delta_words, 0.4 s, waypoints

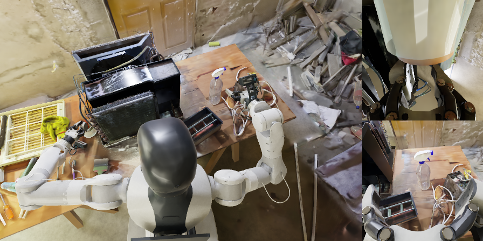R 264 817 646, -31 25 92, 95 0 32, 126. L -578 1106 602, 40 13 91, -91 1 40, 28. Camera 1226, -1 87 49, 100 1 0

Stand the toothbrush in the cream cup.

L left 15 up 25 near 50 tipnear 1 cw 9 tipleft 11 open 6
